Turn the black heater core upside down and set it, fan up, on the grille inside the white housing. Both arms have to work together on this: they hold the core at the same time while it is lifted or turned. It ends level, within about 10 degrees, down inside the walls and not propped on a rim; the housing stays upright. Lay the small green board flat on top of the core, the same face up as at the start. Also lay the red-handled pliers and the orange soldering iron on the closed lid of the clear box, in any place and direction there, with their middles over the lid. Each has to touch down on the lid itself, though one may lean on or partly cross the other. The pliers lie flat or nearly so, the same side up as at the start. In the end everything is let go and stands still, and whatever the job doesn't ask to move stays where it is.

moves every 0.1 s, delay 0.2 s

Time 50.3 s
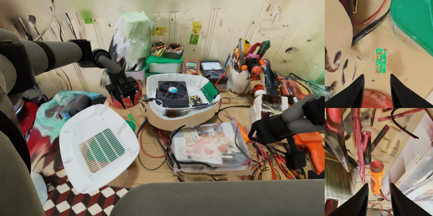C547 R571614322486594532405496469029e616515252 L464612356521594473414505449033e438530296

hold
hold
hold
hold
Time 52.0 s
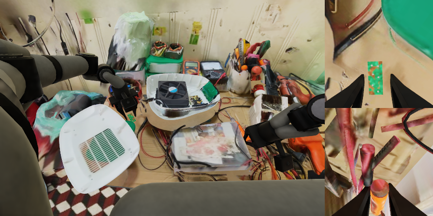C547 R570624325486594531405497468023e618525256 L464625352519594473412505453034e438536296

R501499503500500500477 L502502500
R501499503 L502503499
L502503500
L502502500
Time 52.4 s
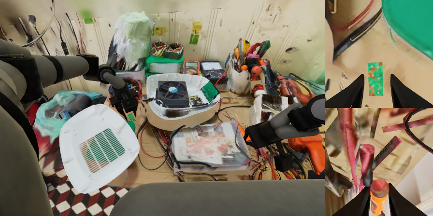C547 R571624325487594531405497468023e617524257 L464625352519594473412505453034e438536296

L502503499
L502503500
L502502500
L502503500
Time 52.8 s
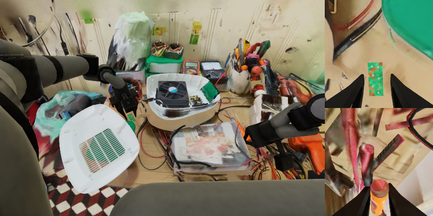C547 R571624325487594531405497468023e617525257 L464625352519594473412505453034e438536297

L502502500
L502503499
L502503500
L502502500
L502503499
L502502500500500500495
L502502500500500500495
L502503500500500500492
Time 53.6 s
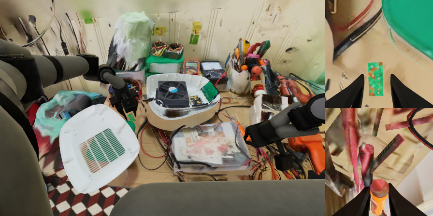C547 R571624325487594531405497468023e617525257 L464625352519594473412505453033e438536296

L503502500500499500492
L504503500500499500492
L504502502500499500492
L504502501500499500492
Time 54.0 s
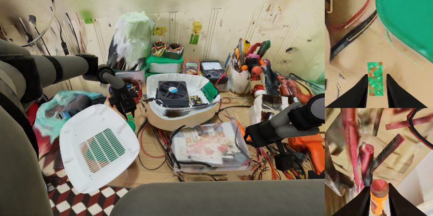C547 R571624325487594531405497468023e617525257 L464625352519595473411504454022e438536296

L505502500500500500492
L505502501500499499493
L504502501500499500495
L504502500500500500506
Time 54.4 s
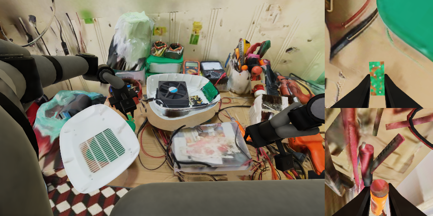C547 R571624325487594531405497468023e617525257 L464625352518595473412504453018e438536296

L504502500
L504502501
L504501501
L504502500
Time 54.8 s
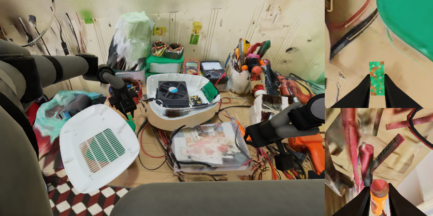C547 R571624325487594531405497468023e617524257 L464625352518595473412504453018e438535296

L504502501
L504502501
L504502500
L504502500
L504502501
L504502501
L504501501
L504502501
L504502501
R500493499500504500490 L502494502
R500486499500508500490 L500486504
R499473498500510500490 L497460507
R497463498501510500490 L493438509
R491463493502510499490 L492427513502497501500
R485469489501511498490 L493430511501494501500
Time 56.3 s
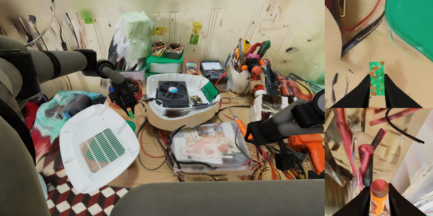C547 R570618324489595531402495478023e617520254 L465616353520594472412505453018e438532296

R474481484500513499490 L517449510500493502500
R468490483501514500490 L540465512500492502500
R468496481501510500490 L561480511500494501500
R470492489502506499490 L568489510500495500500
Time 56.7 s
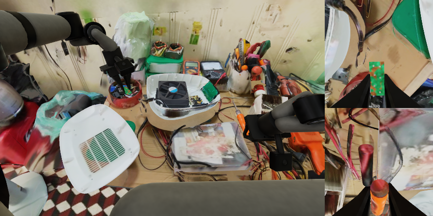C547 R562608318495595532400497496023e615513249 L467592359522595476418505443018e438520293

R474492496504504499490 L567493511
R475497492502503500490 L565493511
R483503495 L552503509
R490506500 L538512507
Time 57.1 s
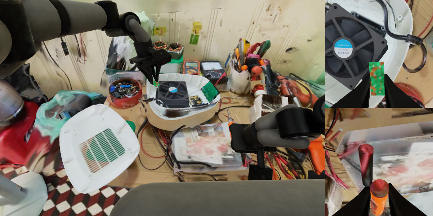C547 R550608310498595532400496506023e613514250 L492589364523595477421504438018e447518297

R496510500 L518522502
R497512497e495499510 L506523501
R500509500e494495510 L500516501
R499502507 L499512501
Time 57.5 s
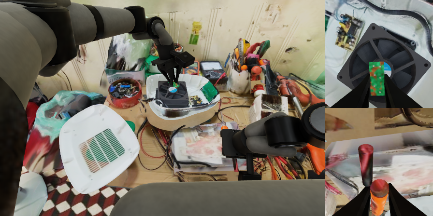C547 R546612308498594533400496506023e613516254 L507594366523594477420505440018e456521302

R499501505 L500506501
hold
hold
hold
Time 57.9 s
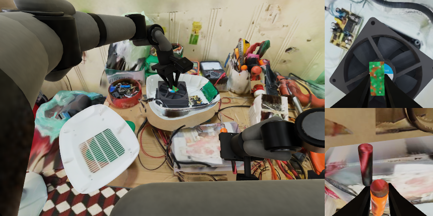C547 R545614308499594534400497506023e612516256 L506598367524594477421505439018e456524303

hold
hold
hold
R500500500500500500514 L499499500500500501514
R500500500500500500513 L499500500500500501513
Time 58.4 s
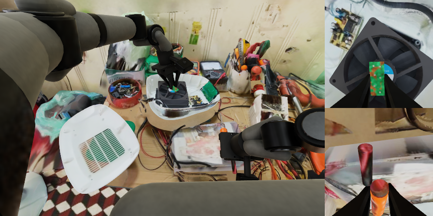C547 R545614309499594534400497506023e612516256 L506598367524594477421505439018e456524303

R500500500500500500511 L499499500500500500508
hold
hold
hold
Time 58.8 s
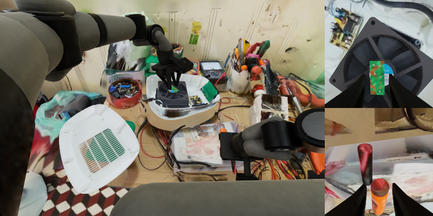C547 R545614309499594534400497506034e612515256 L506598367523595477421505439030e456524303

hold
R500486500 L500492500
R500472500 L500484500
R516462502494495499500 L499472499
R534463504488491497500 L497466498
R554478508486490496500e494481487 L493464499
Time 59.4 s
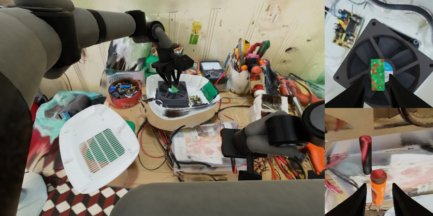C547 R546607308497595531400496504034e611513253 L506594367523595477421505439030e456522302

R558492505484489497500e495490503 L491465498
R559497505483488497511 L485469496
R554497505482487498511 L480471494
R551512502483488497509 L475474493
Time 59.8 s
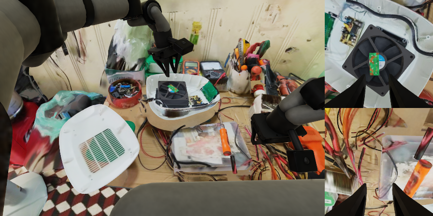C547 R567600310499600509401500489036e610507249 L503581365523595477421504439030e453515299

R545524499485489497500 L473476492
R523526495490494499500 L472477491e489485486
R506522496496498500500 L471479491e490485486
R500511499 L482487495
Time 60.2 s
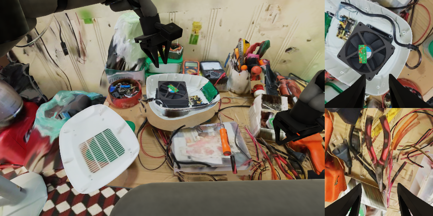C547 R587605311503599487403500474047e610511259 L494571363524595478421505438030e447510294

R500503500 L493494499
L499501498
L501502498
L501501498
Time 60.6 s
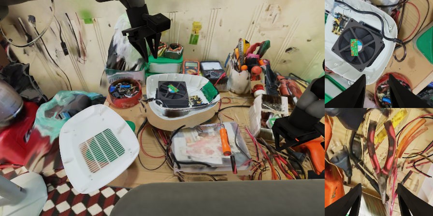C547 R588610310503599484404499474047e611513261 L488566361523595479422505438030e445506291

L501501498
hold
hold
hold
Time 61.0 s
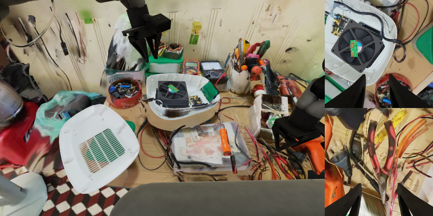C547 R588609310504599485404500473047e611514262 L488566361523595478421505438030e445506291

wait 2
R497512501501500500493
R494525502501500500493
R495528498
R499525494
R503519495
R503515495
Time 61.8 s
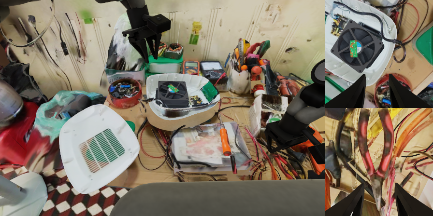C547 R586618311503599487404500472040e611517264 L488566361523595478421505438030e445506291

R502511496
R502510496
R502506498499500500460
R502503498499500500460
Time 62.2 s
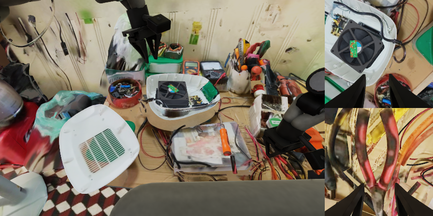C547 R586622310503599487404500472040e611519265 L488566361523595478421505438030e445506291

R502502498499501499473
R502502498499501499473
R502502498500500499473
R502502498
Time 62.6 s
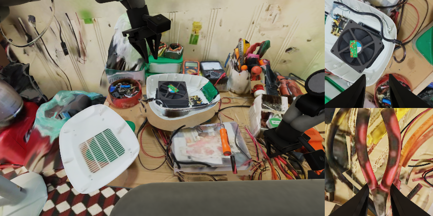C547 R586623310503599487404499472027e611519265 L488566361523595478421505438030e445506291

R501501498
R501501498
R501501498
R501501498
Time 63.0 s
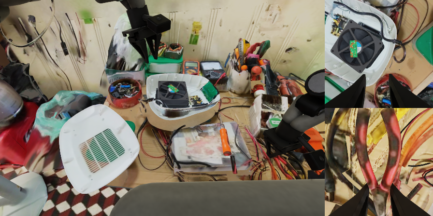C547 R586623310503599487404499472027e611519265 L488566361523595478421505438030e445506291

R501501498
R501501498
R501501498
R501501498
R501501498
R501501498
R501501498
R501501498
R499493499500501500490
R497484500
R489471500500504500490
R480460502501506501490
R469458505502508501490
R464461506501510500490
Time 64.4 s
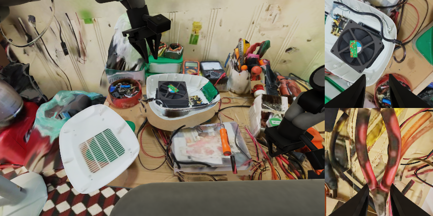C547 R584617309504599486403500477027e611516264 L488566361523595478421505438030e445506291

R448472514502510501490
R436481521503510501490
R431488518501509502490
R432491516500508502490
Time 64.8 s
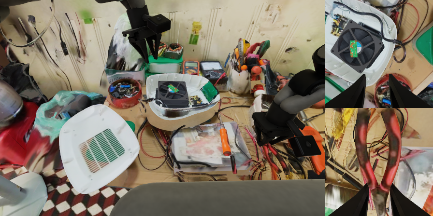C547 R568606311502599486400501493027e607511264 L488566361523595478421505438030e445506291

R435495514501506501490
R436497512501503501490
R450505509
R463511508
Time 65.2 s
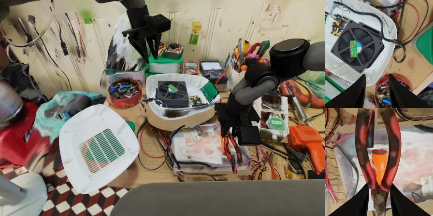C547 R543605317500599486400501506027e601513276 L488566361523595478421505438030e445506291

R481516504
R492515504
R496511504
R496510503
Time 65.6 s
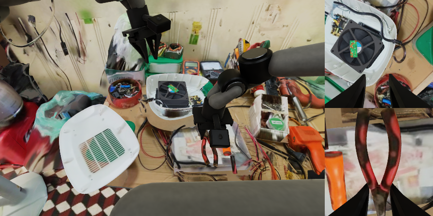C547 R531611318500599486400501505027e596518285 L488566361523595478421505438030e445506291

R495503503
R496499503
R497497504
R497496504
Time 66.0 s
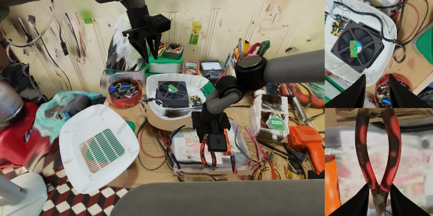C547 R531614318500599485400501505027e596520287 L488566361523595478421505438030e445506291

R497496504
R497497504
R497497504
R499498503
R499498503
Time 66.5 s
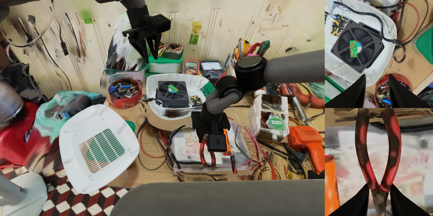C547 R530614318499599486400500505027e596520287 L488566361523595478421505438030e445506291

R499498502
R499498502
hold
hold
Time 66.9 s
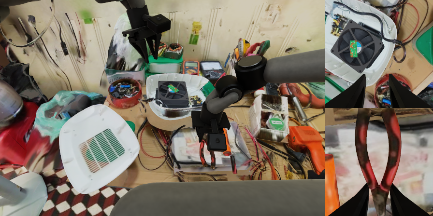C547 R530614318499599486400500505027e596520287 L488566361523595478421505438030e445506291

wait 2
R500501500
R500503500
R500503499500500500515
R499502498499500500515
R499502498499500500513
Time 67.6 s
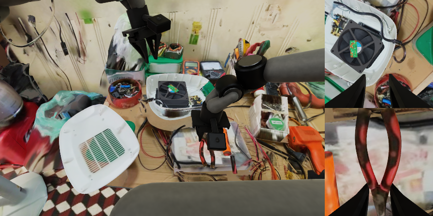C547 R530614319499599487400500505028e596520287 L488566361523595478421505438030e445506291

R500502498
R501502498
R500502497
R501501498
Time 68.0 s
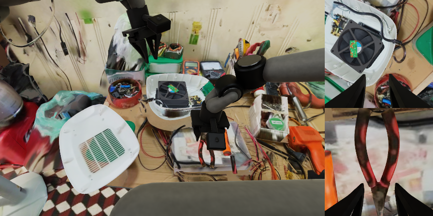C547 R530614319499599487400500505041e596519287 L488566361523595478421505438030e445506291

R501490498
R501479499
R501461500
R501449499
R509448493
R516451488
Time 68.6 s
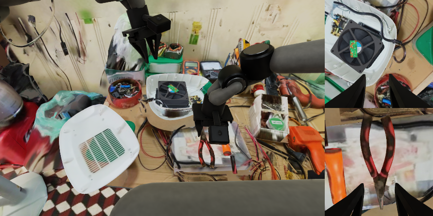C547 R530602319498599486400499506041e597514282 L488566361523595478421505438030e445506291

R522456480
R525459478
R517476485
R507492495
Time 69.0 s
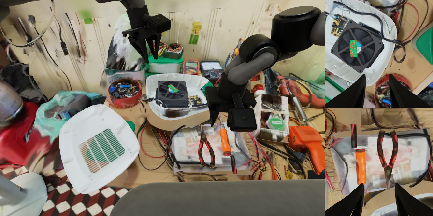C547 R536586313499599486400499506041e600505272 L488566361523595478421505438030e445506291

R500501497
R500501496
R500501496
R500501497
R500501498
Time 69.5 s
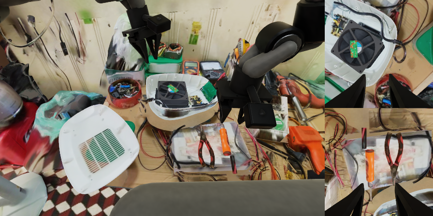C547 R539581312499599488400500506041e602502265 L488566361523595478421505438030e445506291

hold
hold
hold
hold
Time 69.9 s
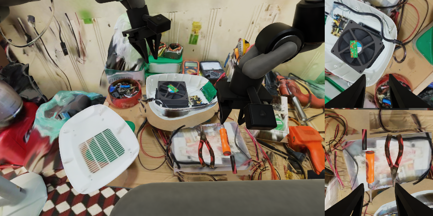C547 R539582311499599487400500506041e602502265 L488566361523595478421505438030e445506291

hold
hold
hold
hold
